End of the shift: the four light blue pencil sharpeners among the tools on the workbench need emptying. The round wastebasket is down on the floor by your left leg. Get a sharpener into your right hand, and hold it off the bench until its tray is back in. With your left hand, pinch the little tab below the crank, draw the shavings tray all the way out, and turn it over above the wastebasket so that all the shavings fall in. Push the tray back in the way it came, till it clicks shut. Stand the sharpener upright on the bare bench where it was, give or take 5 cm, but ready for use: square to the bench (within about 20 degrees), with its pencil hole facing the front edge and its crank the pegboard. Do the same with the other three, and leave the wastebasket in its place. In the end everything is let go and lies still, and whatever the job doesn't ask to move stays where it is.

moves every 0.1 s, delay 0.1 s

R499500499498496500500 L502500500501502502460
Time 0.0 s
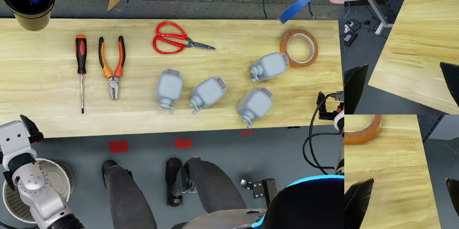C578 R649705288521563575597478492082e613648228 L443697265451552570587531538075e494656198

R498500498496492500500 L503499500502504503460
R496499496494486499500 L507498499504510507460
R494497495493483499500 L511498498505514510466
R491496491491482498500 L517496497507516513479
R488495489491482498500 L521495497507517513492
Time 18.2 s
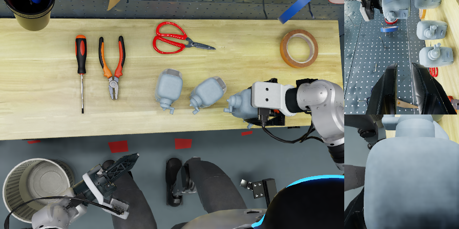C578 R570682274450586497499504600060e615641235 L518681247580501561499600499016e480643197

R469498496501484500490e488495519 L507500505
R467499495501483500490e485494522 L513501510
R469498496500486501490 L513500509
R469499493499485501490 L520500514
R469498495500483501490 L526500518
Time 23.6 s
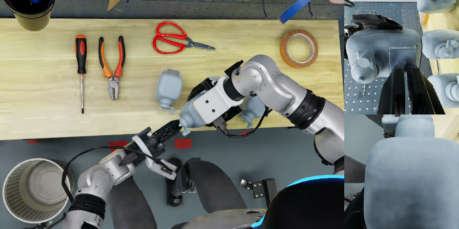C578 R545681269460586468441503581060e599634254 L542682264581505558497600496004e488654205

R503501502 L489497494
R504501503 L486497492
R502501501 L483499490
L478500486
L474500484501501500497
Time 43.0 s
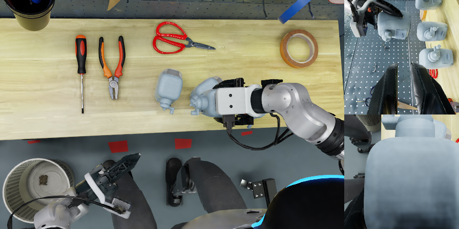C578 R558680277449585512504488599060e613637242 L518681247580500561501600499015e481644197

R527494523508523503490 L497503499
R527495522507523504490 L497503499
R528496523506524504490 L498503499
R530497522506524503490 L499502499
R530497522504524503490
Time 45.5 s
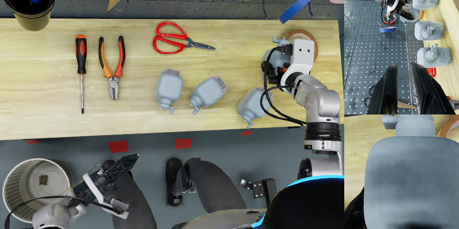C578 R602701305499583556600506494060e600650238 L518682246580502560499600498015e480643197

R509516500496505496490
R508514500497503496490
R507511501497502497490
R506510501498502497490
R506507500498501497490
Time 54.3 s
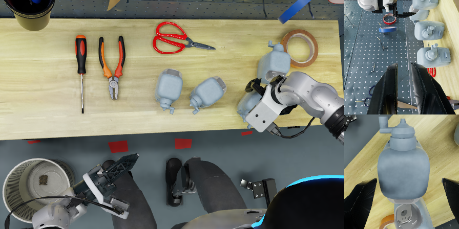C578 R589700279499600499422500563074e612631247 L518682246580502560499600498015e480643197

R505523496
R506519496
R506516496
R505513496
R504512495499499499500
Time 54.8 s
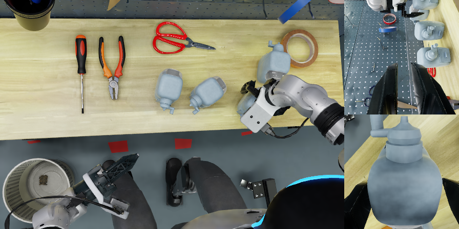C578 R589707279499600499422500562074e609635248 L518682246580502560499600498015e480643197

R504511495
R504512495499498498500
R504512495499498498500
R504509495
R505506495
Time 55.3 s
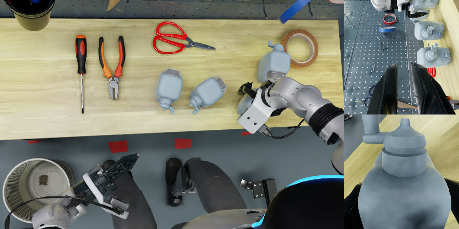C578 R589711279500600500421500561074e607636248 L518682246580502560499600498015e480643197

R504504495
R503504495
R503504495
R503503495
R503502496
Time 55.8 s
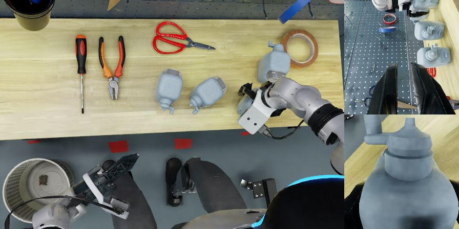C578 R590711279500600499421501561074e607637248 L518682246580502560499600498015e480643197

R502501498
R502501499
hold
hold
hold
R500500500500500500460
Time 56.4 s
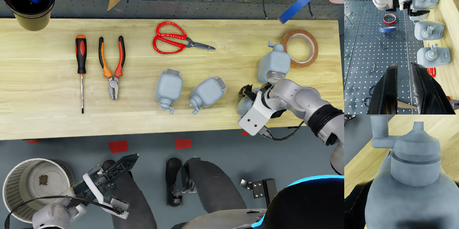C578 R590712278501600499420501560067e607637248 L518682246580502560499600498015e480643197

R500500500500500500460
R500500500500500500460
R500500500500500500460
R500500500500500500460
hold
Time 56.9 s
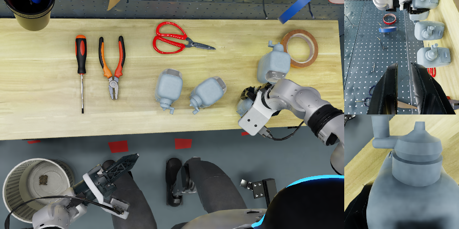C578 R590711278501600499420501560060e608636247 L518682246580502560499600498015e480643197

R500492500
R500484500
R493471499500502501490
R484463500500504502490
R481462500500505503490
R474464500501505503490
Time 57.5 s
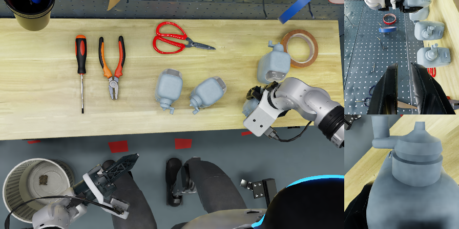C578 R589700277503600497423504563060e612632247 L518682246580502560499600498015e480643197

R470465498501505502490
R466464498501505502490
R477474499501504502490
R475478498501505502490 L505500504
R468477497501505502490 L510500508
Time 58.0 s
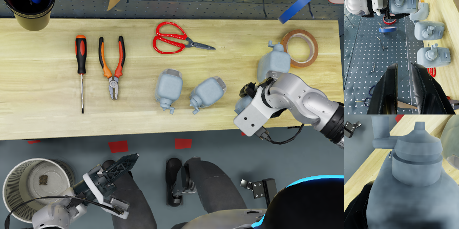C578 R580691275503600497427504568060e611630249 L518682247580502560498600498015e480644198

R461473497502505502490 L514499510
R459479495501506502490 L518498514
R458486494501507502490e473496517 L522498517
R461491494501507501490e472494517 L523498517
R467495493500507500490 L522499515
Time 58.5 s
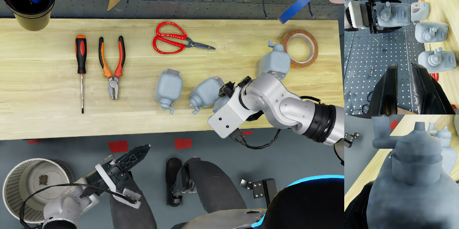C578 R563683274501600499432502574060e603630254 L526682253580503560498600499015e482646199

R471498492499506501490 L520499513500500498500
R475496496501506501490 L518499512
R480495498501505500490e480492508 L515498510
R482495499501504500490e482489508 L512498508
R489497499 L508498505
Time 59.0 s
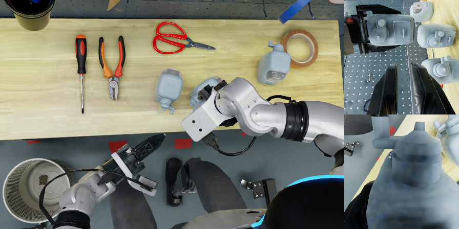C578 R552683271502600498438502578060e593629258 L533683258580502560498600498015e485650201

R491499498 L508498505
R491497500501502501490 L508497505
R489496500501503502490 L509497506
R489495500501503502490e491491504 L509497506
R489495501501503502490e490490504 L509497506
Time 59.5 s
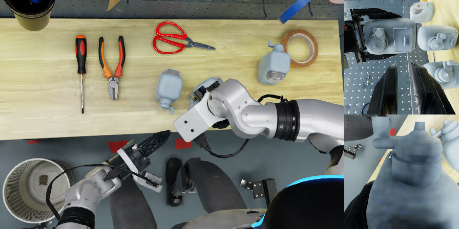C578 R550683271501600498441502580060e590628259 L535683259580503560498600498015e486651202

R490496499 L509497506
R493498498 L506497504
R494497501 L504496502
R495496502 L503497501
R495496501 L502496501
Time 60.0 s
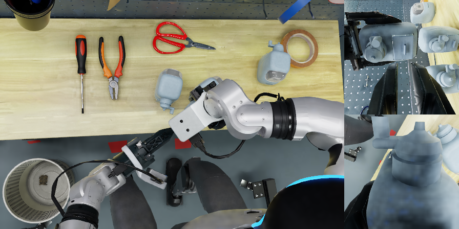C578 R548683270502600498442503582060e588626260 L537683260580502560498600498015e487652202

R495496501 L502497501
R495496501 L502497501
R496496501 L502498501
R497497500 L502498501
R498498500
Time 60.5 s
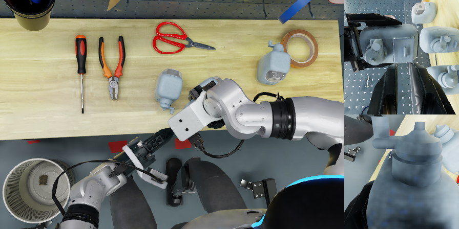C578 R548682270501600499442502581060e588626260 L537682261580502560499600498015e487652203

hold
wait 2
L505501504
L508501507500501501500
L509502508
L507504506
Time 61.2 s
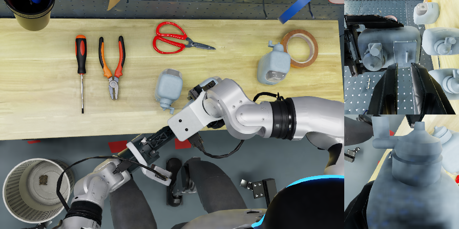C578 R547682270500600499442501581060e588626260 L540682263580501560499600499015e488653204

L507503506498501501500
L505503504
L504502504
L505502503
L506501504
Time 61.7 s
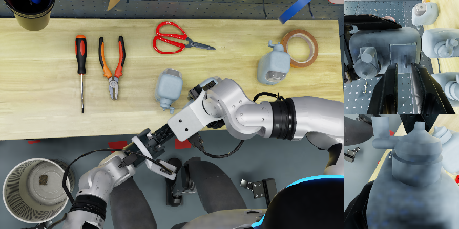C578 R547682270500600499442501581060e588626260 L543682265581503559498600498015e489655206

L504501502
L502501501
hold
hold
hold
L500501501500500500485
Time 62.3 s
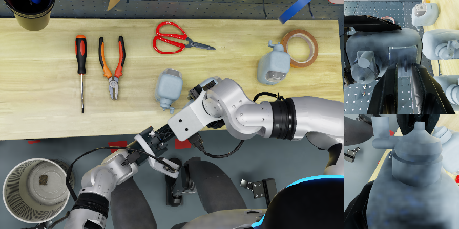C578 R547682270500600499442501582060e588626260 L543682266581503559498600498010e490655206

L500501500500500500485
L500500500500500500495
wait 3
L498499498
L496497497500499499497
L494497496
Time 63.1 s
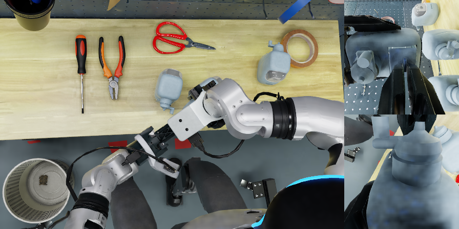C578 R547682270500600498442502581060e588626260 L543683265581503559498600497004e490655206

L493496496500498500497
L491496495
R502500502 L490497495
R503501503 L486498492
R501501502 L484499490
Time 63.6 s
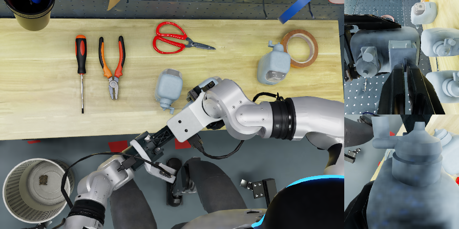C578 R547682270500600498442502582060e588626260 L539682262580504561498600497004e487653203

L478500486
L475501484501501499497
L471500480
L468500477
L465499476500498500497
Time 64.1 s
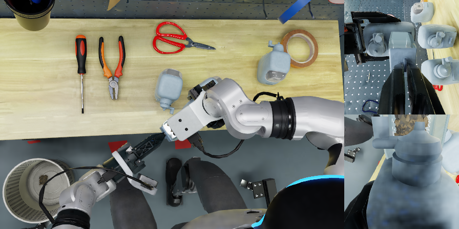C578 R547682270500600498442502582060e588626260 L528682254580502560500600497004e483648200

L465500476499495501497
L472500482499495501497
L474505487498490502497
L473511489496485502497
L469514488494480502497
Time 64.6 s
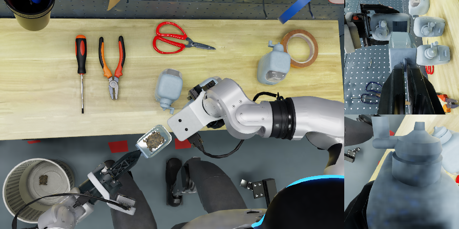C578 R547682270500600498442502581060e588626260 L516684247570506571500600492004e482643194

L468514489494479502497
L468515488494479503497
L467515487494479503497
L467515486494478503497
L467515486493478502497
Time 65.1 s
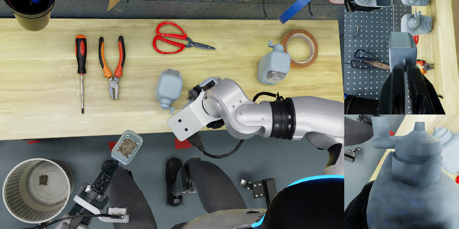C578 R547682270500600498442502581060e588626260 L504691243544514589502599483004e486643187

L467516485493478502497
L466517484492479503497
L466517482491479503497
L467517481491479503497
L467517481492479502497
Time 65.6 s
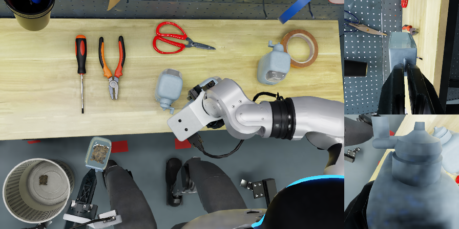C578 R547682270500600498442502581060e588626260 L491697239514524596507597475004e491644183

L467517480492479503497
L466517480491478503497
L466516480491478503497
L466516479491478502497
L466516478491479503497
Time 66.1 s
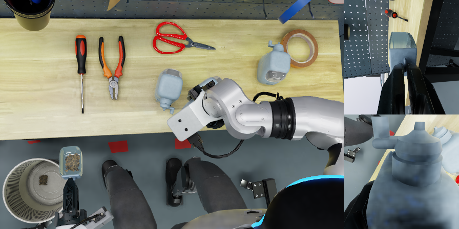C578 R547682270500600498442502581060e588626260 L478704234483533593514594469004e495646182

L469515479492480503497
L472513481492483502497
L477511482493486502497
L484507486495491502497
L487506487496492502497
